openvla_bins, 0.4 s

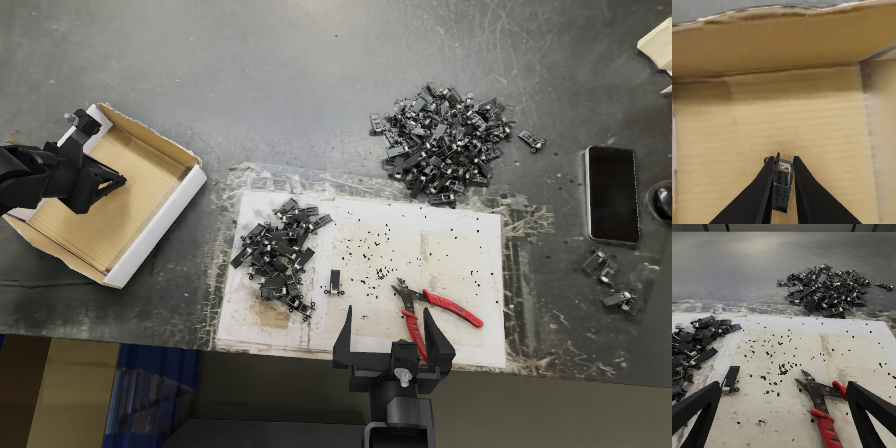R 71 124 504, 3 -78 63, 100 3 -1, 99. L -370 -76 626, 29 -10 95, 80 57 -18, 15. Camera 600, -1 -29 -96

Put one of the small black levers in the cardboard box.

128 128 128 128 128 128 252 128 128 128 129 129 124 66
